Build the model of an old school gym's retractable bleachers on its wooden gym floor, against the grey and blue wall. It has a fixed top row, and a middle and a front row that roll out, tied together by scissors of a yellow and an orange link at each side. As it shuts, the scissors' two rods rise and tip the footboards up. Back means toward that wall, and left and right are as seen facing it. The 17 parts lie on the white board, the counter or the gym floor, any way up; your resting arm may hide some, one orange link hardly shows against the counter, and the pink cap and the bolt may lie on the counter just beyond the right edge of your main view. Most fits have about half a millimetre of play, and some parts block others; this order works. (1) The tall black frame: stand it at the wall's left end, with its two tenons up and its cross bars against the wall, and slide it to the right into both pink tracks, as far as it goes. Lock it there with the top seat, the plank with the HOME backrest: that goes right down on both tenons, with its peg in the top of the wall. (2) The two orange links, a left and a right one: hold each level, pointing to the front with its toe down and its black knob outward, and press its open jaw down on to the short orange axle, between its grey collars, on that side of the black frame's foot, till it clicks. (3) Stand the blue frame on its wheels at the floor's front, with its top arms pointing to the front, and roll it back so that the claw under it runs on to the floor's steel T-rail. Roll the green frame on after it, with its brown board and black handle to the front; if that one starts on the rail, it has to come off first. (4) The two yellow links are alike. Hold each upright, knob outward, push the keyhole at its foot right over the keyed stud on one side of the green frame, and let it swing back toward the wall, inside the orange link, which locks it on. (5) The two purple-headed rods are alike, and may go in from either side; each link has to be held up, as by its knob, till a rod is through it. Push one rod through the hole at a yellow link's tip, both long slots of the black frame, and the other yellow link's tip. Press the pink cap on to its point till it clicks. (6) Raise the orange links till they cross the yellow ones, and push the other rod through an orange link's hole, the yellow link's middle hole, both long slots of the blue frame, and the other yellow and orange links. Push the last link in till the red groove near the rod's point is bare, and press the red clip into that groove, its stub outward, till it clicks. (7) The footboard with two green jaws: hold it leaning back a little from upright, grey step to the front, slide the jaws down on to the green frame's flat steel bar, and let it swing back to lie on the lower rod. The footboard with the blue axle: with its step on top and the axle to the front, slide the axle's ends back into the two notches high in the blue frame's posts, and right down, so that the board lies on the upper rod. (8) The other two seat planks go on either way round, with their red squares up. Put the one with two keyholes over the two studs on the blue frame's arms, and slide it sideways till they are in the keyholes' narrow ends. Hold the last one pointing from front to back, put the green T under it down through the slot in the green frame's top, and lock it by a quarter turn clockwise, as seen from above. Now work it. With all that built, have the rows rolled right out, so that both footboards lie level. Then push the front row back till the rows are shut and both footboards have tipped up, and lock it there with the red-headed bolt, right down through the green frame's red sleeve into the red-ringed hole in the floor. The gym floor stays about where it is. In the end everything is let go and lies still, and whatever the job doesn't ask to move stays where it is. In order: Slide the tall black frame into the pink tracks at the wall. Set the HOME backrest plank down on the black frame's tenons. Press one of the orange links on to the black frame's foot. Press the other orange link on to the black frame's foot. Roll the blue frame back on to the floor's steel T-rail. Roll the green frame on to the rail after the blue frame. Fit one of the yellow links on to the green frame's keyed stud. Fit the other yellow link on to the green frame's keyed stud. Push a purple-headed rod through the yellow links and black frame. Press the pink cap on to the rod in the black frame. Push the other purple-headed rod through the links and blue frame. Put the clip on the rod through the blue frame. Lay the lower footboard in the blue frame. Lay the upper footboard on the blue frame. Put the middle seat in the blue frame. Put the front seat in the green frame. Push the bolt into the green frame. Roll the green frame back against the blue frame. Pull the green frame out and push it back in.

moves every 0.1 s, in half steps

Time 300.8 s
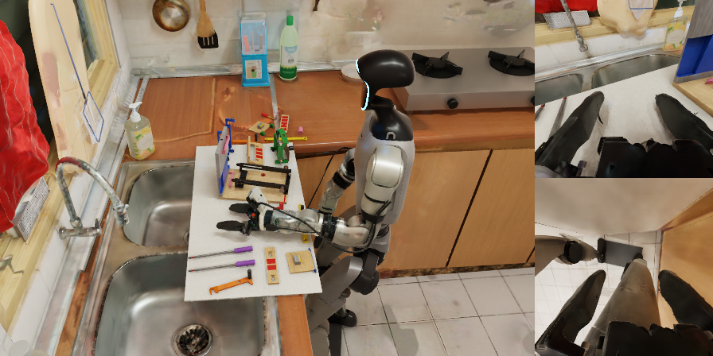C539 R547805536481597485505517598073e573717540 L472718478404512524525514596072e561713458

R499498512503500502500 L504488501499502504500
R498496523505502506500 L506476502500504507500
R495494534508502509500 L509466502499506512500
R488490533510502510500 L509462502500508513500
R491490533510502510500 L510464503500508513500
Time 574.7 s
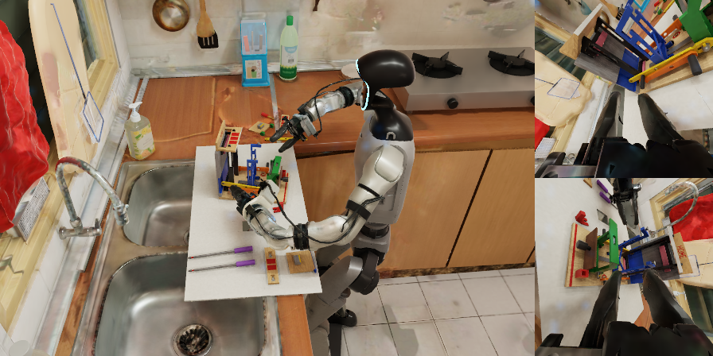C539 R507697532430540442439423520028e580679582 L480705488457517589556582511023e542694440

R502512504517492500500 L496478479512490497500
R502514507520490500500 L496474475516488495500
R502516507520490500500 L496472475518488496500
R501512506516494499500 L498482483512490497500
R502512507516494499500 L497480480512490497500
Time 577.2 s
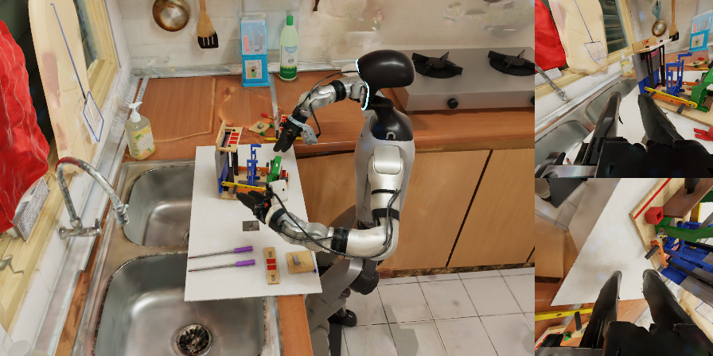C539 R510712548449583477437446444028e576674582 L487691471431500573570527566023e563690426

R501510538525500494500 L517506500508498479500
R501510536524500495500 L514506501509498482500
R501508536522500497500 L508504499504498491500
R501506536522502497500 L501500496
R500504540524502495500 L499500494
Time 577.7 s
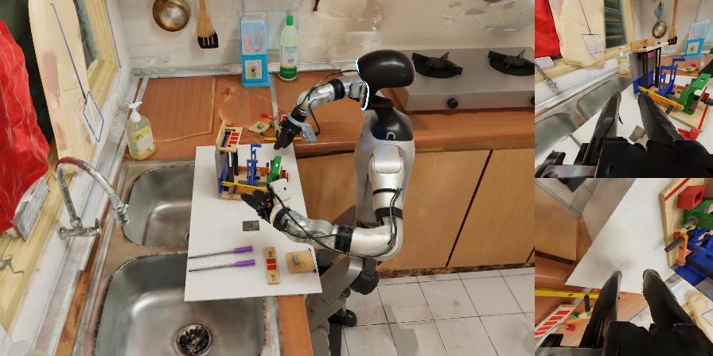C539 R511714555452587491436458436028e575674582 L489692472432503573572517567023e565689425

R501504538524502495500 L499502494
R501504538524502495500 L500502493
R503504540524502495500 L499502492
R502502541524504495500 L499500494
R502500541524504495500
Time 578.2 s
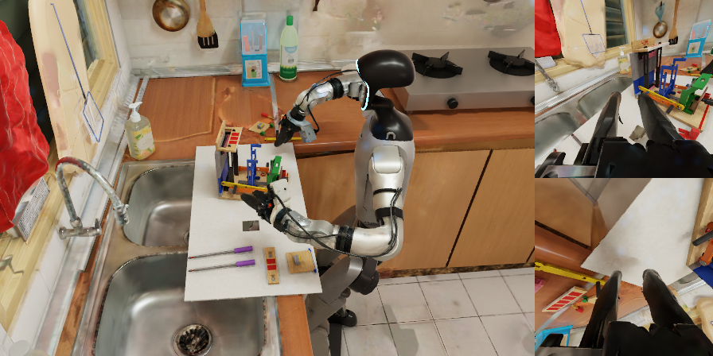C539 R511715563456589506434472430028e574673582 L489692471431503572572517568023e565689425

R500498530517502498500
R500498527514502498500
R501498528515504496500
R502496531517504498500
R502496531517504498500
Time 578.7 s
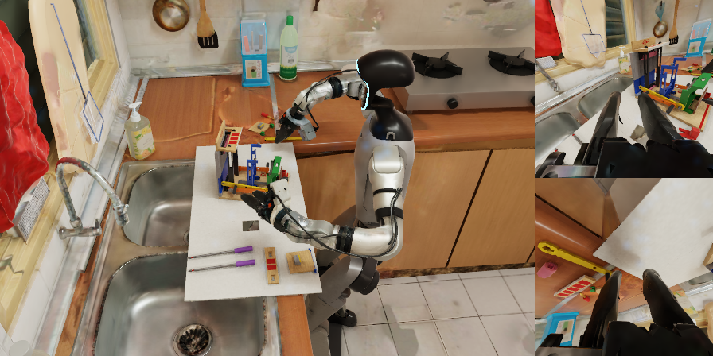C539 R512715568458589516433482428028e574672582 L489692471431503572572517568023e565689425

R501496528515502496500
R501496526514504498500
R500496520510504497500
R500496517508502499500
R500496517508502499500
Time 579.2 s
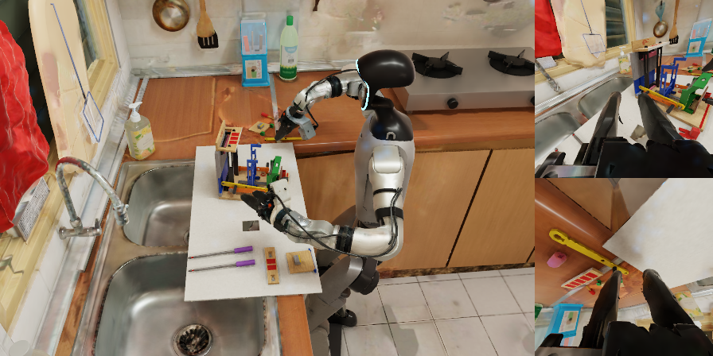C539 R512715572460589523432489427028e573672582 L489692471431503572572517568023e565689425

R500496517508502499500
R500494517510504500500
R500494517508504499500
R499496514507502500500
R498496513507502500500
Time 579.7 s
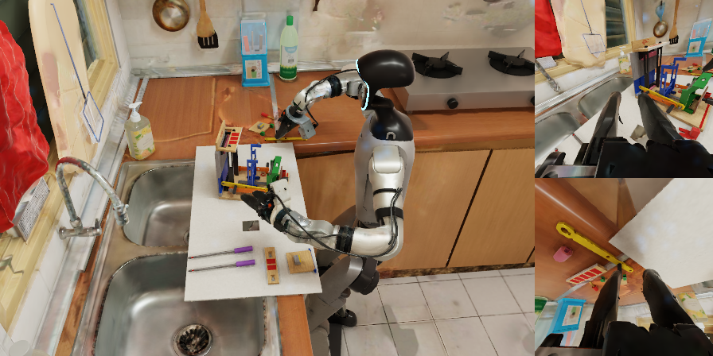C539 R512714574461588528432493427028e573672582 L489692471431503572572517568023e565689425

R500496513506502499500
R500496513506502499500
R500496510
R499496512506504499500
R499494512506504499500
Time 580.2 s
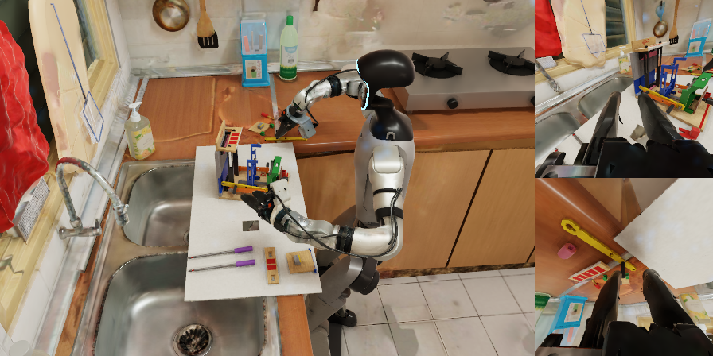C539 R513714575462587531431496428028e573671582 L489692471431503572572517568023e565689425

R499496512506502499500
R498496509
R498496509504502501500
R497496510506502502500
R499496512506504502500
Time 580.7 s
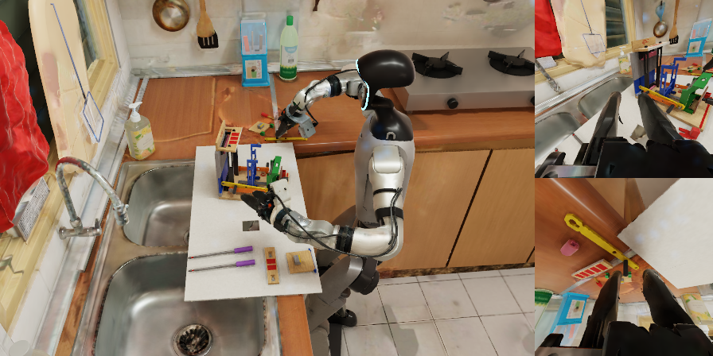C539 R513714577463586534431498428028e573671582 L489692471431503572572517568023e565689425

R499496512504504501500
R500496510506502499500
R500496510e498488499
R498496506e500488500
hold
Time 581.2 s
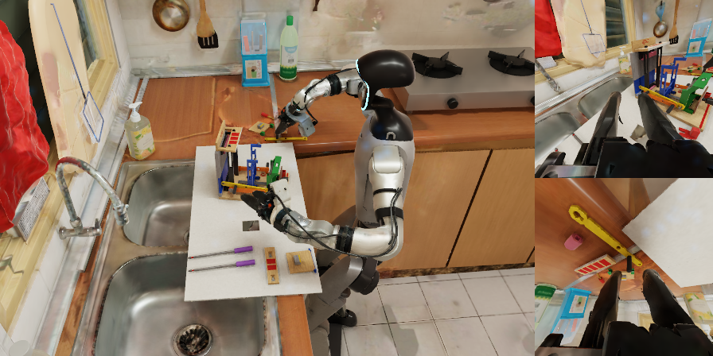C539 R513713579463585537430501428028e573670582 L489692471431503572572517568023e565689425

R502504501
hold
hold
hold
R495506504
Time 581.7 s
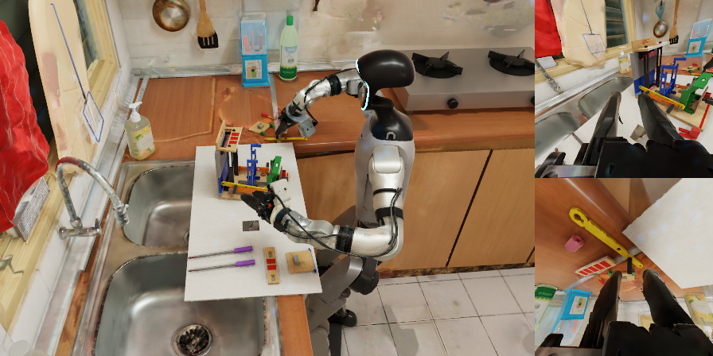C539 R513713578463585537430501429028e573670582 L489692471431503572572517568023e565689425

R492512507
R493516510
R494518508501502498500
R495516506
R495516506
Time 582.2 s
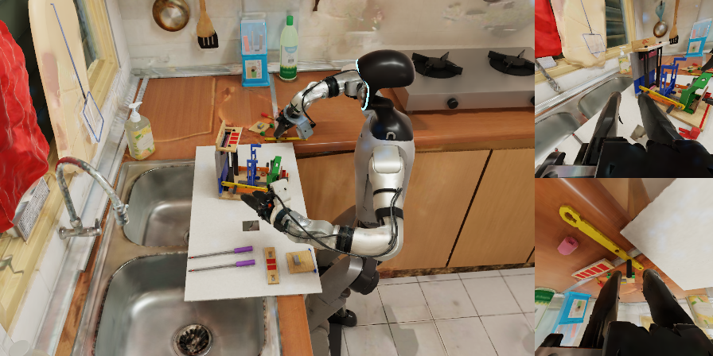C539 R511716580464586537429500429028e572671581 L489692471431503572572517568023e565689425

R495514506
R495514506
R495512506
R496512505
R498510503
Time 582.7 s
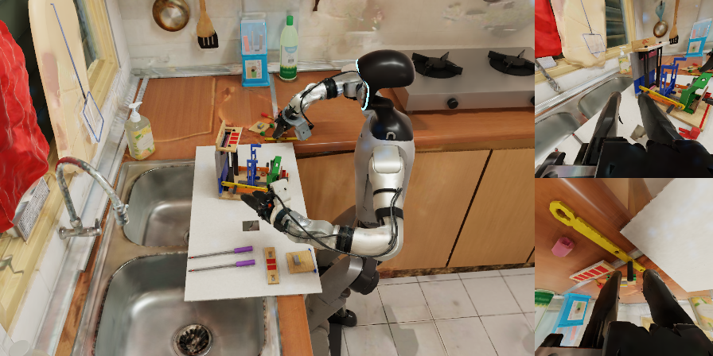C539 R510718581464586537429500430028e571672581 L489692471431503572572517568023e565689425

R498510503
R498510503
R499510502
R499510502
R499508502
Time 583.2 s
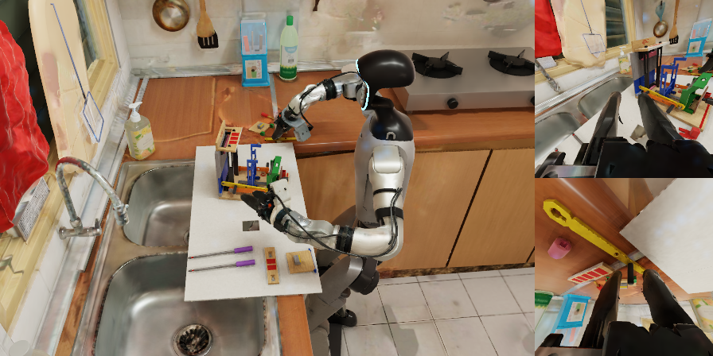C539 R510720581464586537429500430028e571673581 L489692471431503572572517568023e565689425

R498508503
R498508503
R499508502
R499508502
R499508502
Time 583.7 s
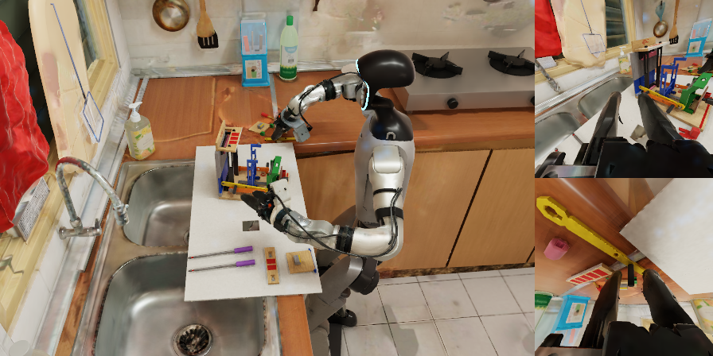C539 R509721582464586537429500430028e570673581 L489692471431503572572517568023e565689425

R499508502
R499510502
R499510502
R499506502
R500504500
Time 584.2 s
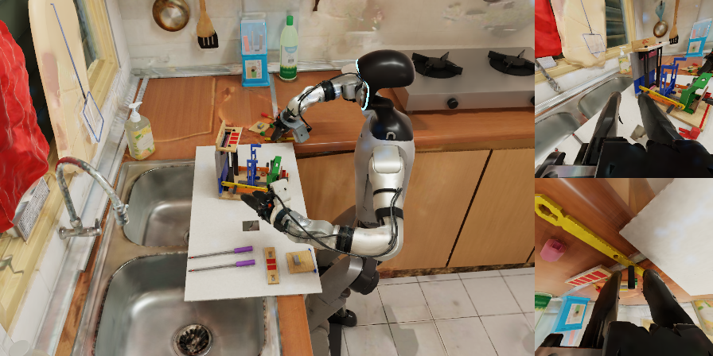C539 R509722582464586537429500430028e570674581 L489692471431503572572517568023e565689425

hold
hold
hold
R500502500502498501472
R500502500502500501472
R500500500500500500485
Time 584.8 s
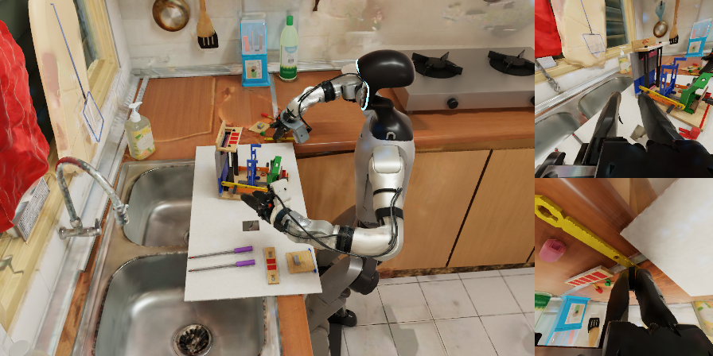C539 R509722582464585537429501430008e570674581 L489692471431503572572517568023e565689425

R500500500500500500492
R501500498500500500493
R500500500500500500493
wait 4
R500470500
R501440498
R498434506495496514493
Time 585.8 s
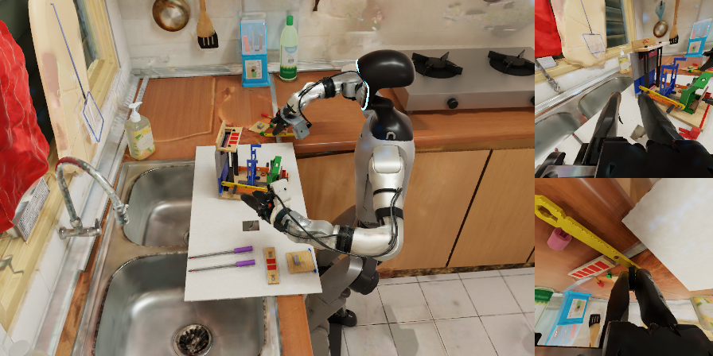C539 R509718583464585538429501430008e570672581 L489692471431503572572517568023e565689425

R496448509488490529493
R491456506487484538493
R484456488485478541493
R480452477487476540493
R482452471487476540493
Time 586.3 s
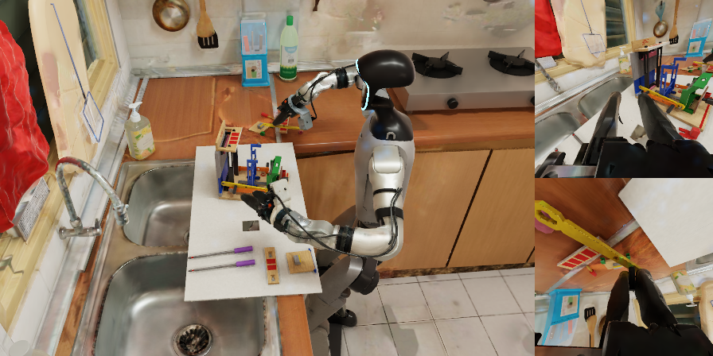C539 R508707583439576524441476423008e581665582 L489692471431503572572517568023e565689425

R478456459487472538493
R481458456487472538492
R482466457489474532492
R486472465491478526492
R487478468492482521492
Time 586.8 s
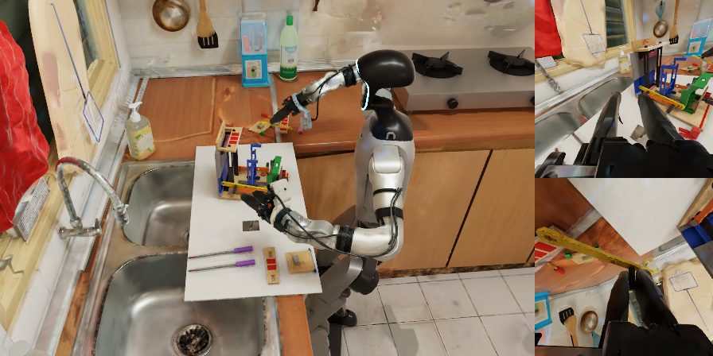C539 R505700574421561503464457417008e586661581 L489692471431503572572517568023e565689425

R493486480495488514492
R494486478495486514492
R495486476492484517492
R496486472491482518492
R496488479493488512492
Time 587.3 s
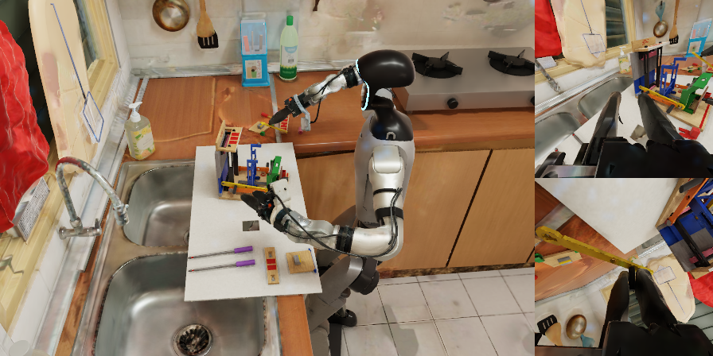C539 R504697568415551490479449417008e587660581 L489692471431503572572517568023e565689425

R496488479492486514492
R495488476491484516492
R494486471490482517492
R495484469488480519492
R497486468487478520492
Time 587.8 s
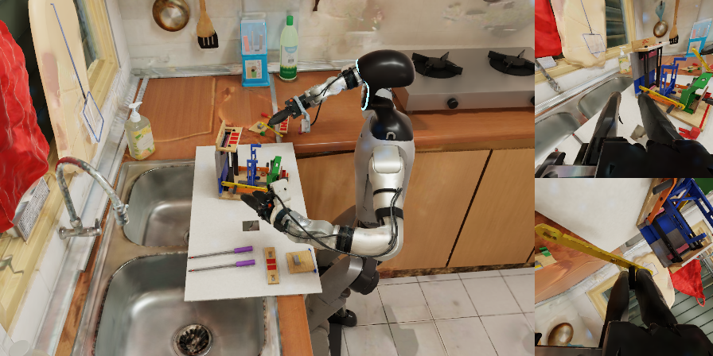C539 R503694561412539474496440420008e587661581 L489692471431503572572517568023e565689425

R499488472488480519492
R500488473487480520492
R500486473486478522492
R500490480488482519492
R503490480486480519492
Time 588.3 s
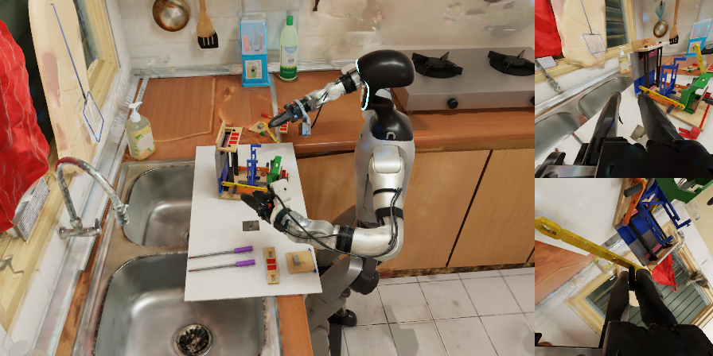C539 R504692555413523457518433428008e585664582 L489692471431503572572517568023e565689425

R505490476483478522492
R505492484488484516492
R506494485487482518492
R509494482484478521492
R511498478480474523492
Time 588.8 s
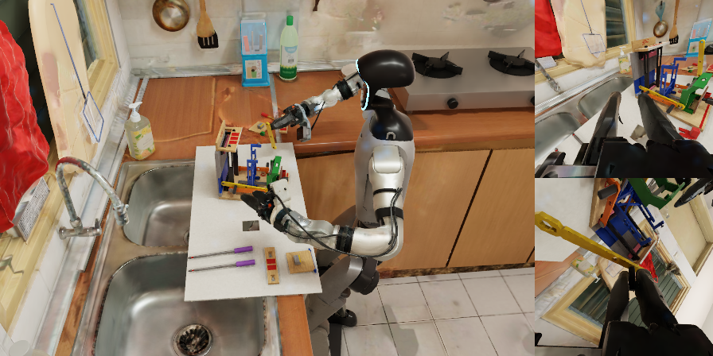C539 R505690550418506443537429440008e583668582 L489692471431503572572517568023e565689425

R513500480479472522492
R513502480477472520492
R513506480477472518492
R510506487486480512492
R507504488488484509492
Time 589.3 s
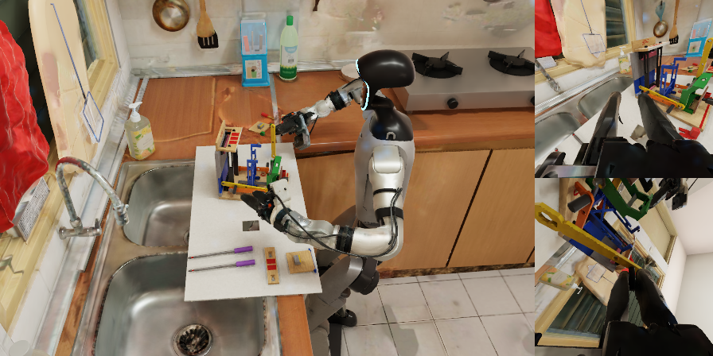C539 R508691545432484428557427463008e578678582 L489692471431503572572517568023e565689425

R505502486486482509492
R504502481483480510492
R503502490489488504492
R502500491490490503492
R501498488490488503492
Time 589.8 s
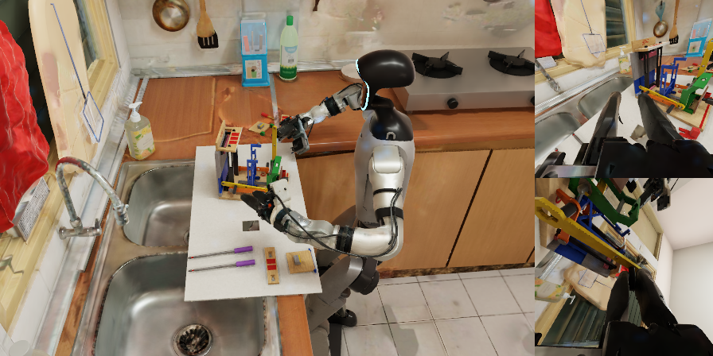C539 R508692542441473423564427476008e575682581 L489692471431503572572517568023e565689425

R500498487489488504492
R501500488490488503492
R500500490490490503492
R499498492490490503492
R499498492496494502492
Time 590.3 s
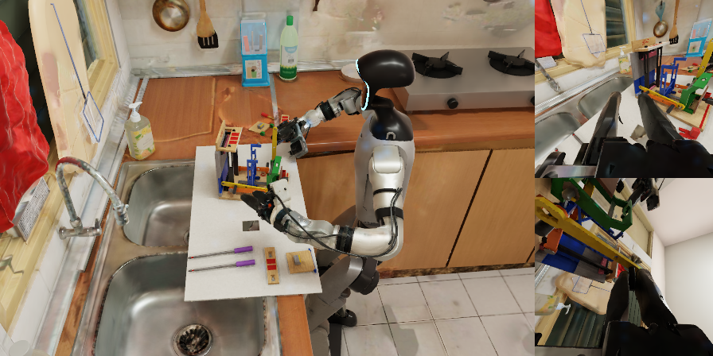C539 R508692540449466421568427488008e571686579 L489692471431503572572517568023e565689425

R499498492
R500498493
R500496490
R500496490
R500496490
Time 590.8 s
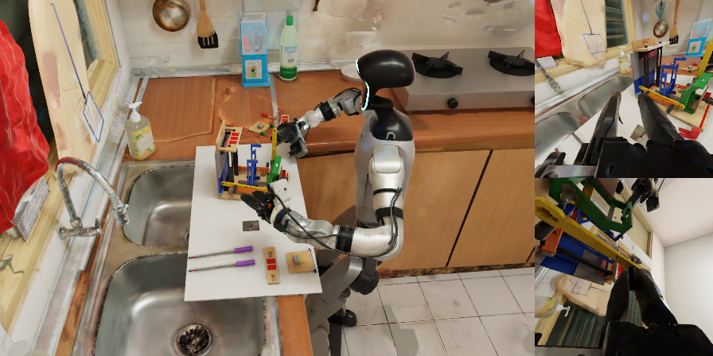C539 R508692538449466421568427488008e570686578 L489692471431503572572517568023e565689425

R500496490
R500496490
R500498490
R499498492
R500498490
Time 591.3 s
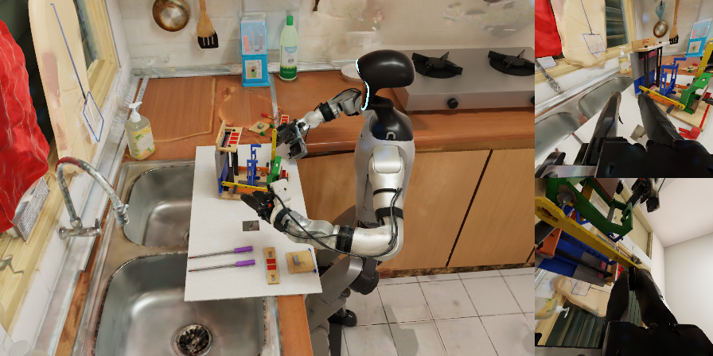C539 R508692537450466421568427488008e570687578 L489692471431503572572517568023e565689425

R500496490
R500496490
R500496490
R500496493
R502496494
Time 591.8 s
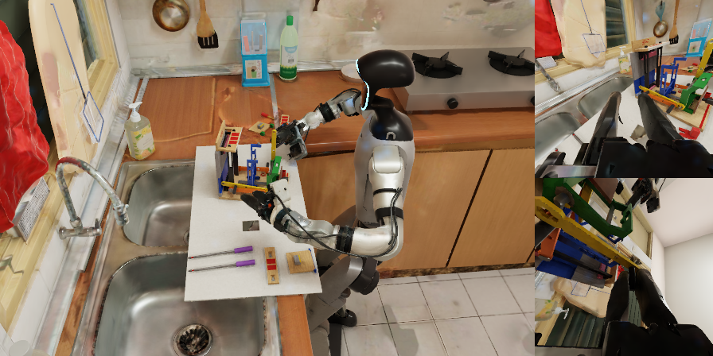C539 R507692536450466421568427488008e570687578 L489692471431503572572517568023e565689425

R501498496
R500498497
hold
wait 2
R501500498497500498492
R502500497494498495492
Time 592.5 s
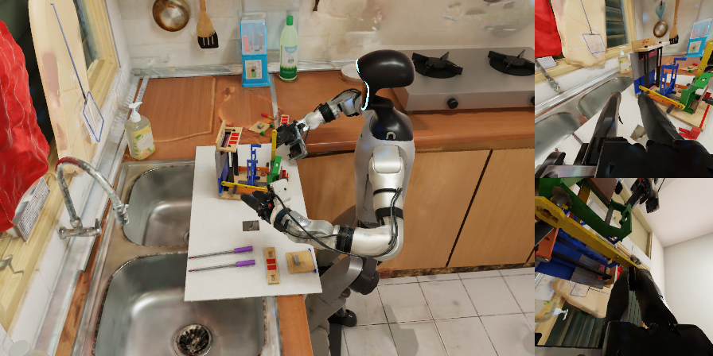C539 R508692535450465421568427489008e570687578 L489692471431503572572517568023e565689425

R501500498494498495492
R500500500495498496492
hold
hold
hold
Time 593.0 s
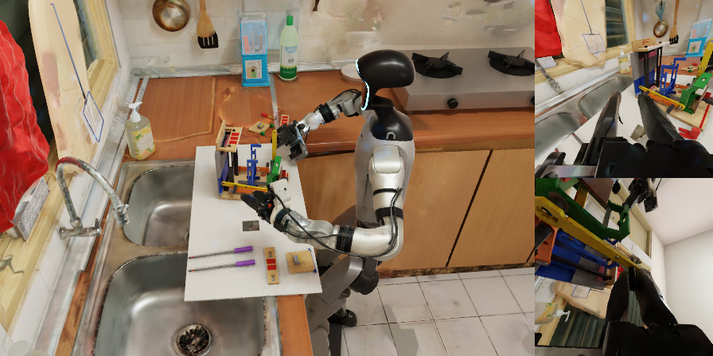C539 R508692535450464421567426491008e570687578 L489692471431503572572517568023e565689425

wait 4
R500500497
hold
R499500494
R499500494
R500500493
R500500493
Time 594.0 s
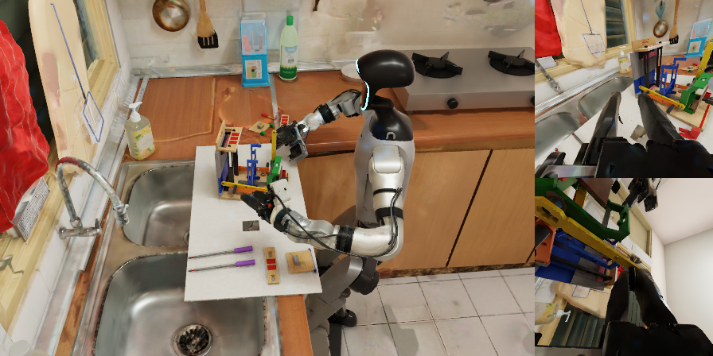C539 R507692535450464421567426492008e569687578 L489692471431503572572517568023e565689425

R500500493
R500502493
R500502493
R500502493
R500500493
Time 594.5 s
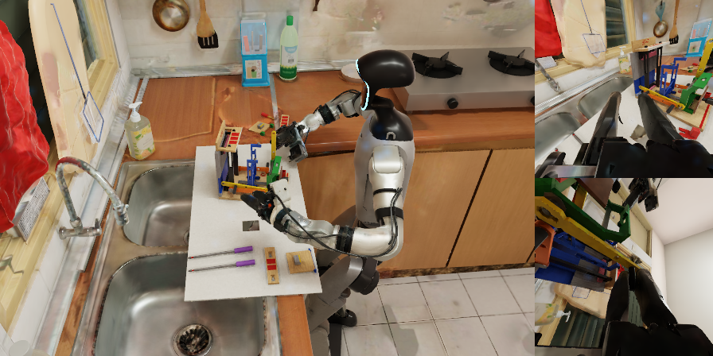C539 R507692534450464421566426491008e569688578 L489692471431503572572517568023e565689425

R502500491
R502500491
R500500493
R500500493
R502500491
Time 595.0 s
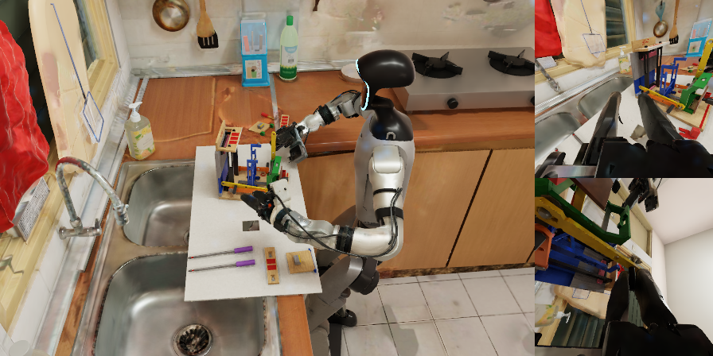C539 R507692533450464421566426492008e569688577 L489692471431503572572517568023e565689425

R502500491
R502500491
R503500492
R502500491
R502500491
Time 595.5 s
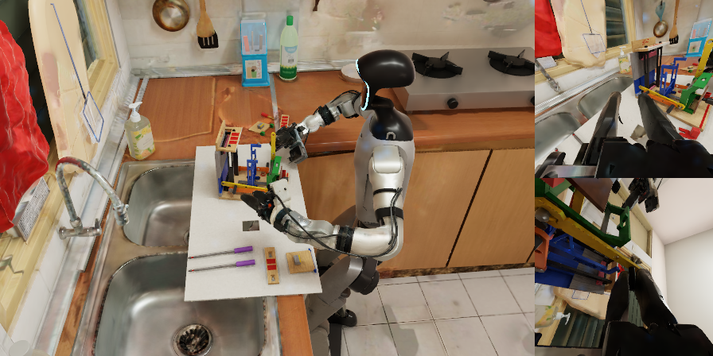C539 R507692532450464421566426492008e569688577 L489692471431503572572517568023e565689425

R502500494
R502500494
R504500495
R502500497
R502500497
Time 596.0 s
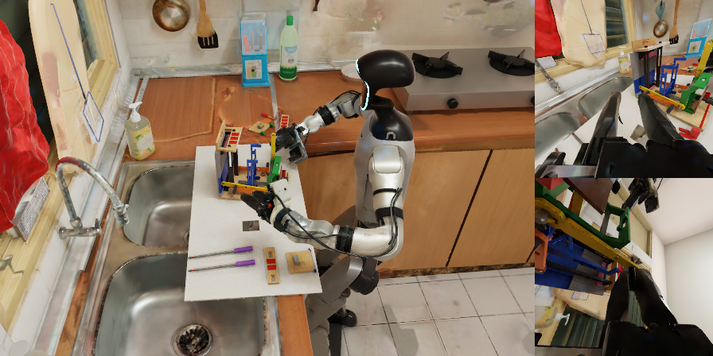C539 R507692531450464421566426491008e569688577 L489692471431503572572517568023e565689425

hold
hold
R498500499
R497500500498500496492
R494500501498498493493
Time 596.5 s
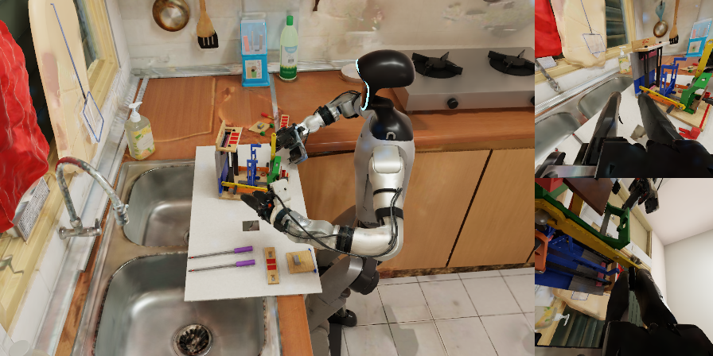C539 R507692531450465421566426491008e569688577 L489692471431503572572517568023e565689425

R494500501498498493493
R493500502498498493493
R493500502498498493493
R490500503496498492493
R492500504496498492493
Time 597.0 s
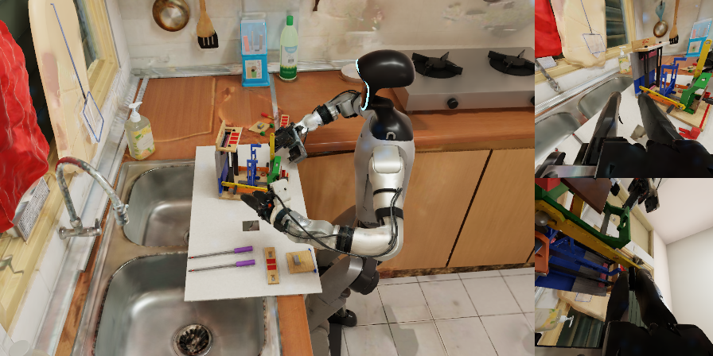C539 R506692531450466421563423493008e568688577 L489692471431503572572517568023e565689425

R493500502498500493493
R494502501498500493493
R493500502498500493493
R493500502499500492493
R493500502499500492493
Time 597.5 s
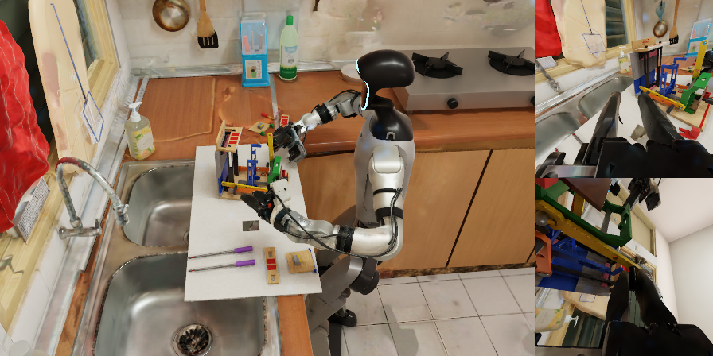C539 R504692532449467421560420494008e567687577 L489692471431503572572517568023e565689425

R493502502499500492493
R493502502499500492493
R490500503499500492493
R490500503497500490493
R493500502498500493493
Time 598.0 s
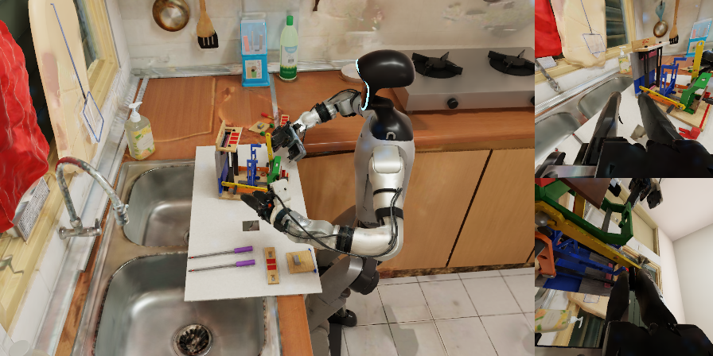C539 R503692532448470421556417495008e567687577 L489692471431503572572517568023e565689425

R495502504498500493493
R493502502498500493493
R490502503498500493493
R490502503499500492493
R492502504499502492493
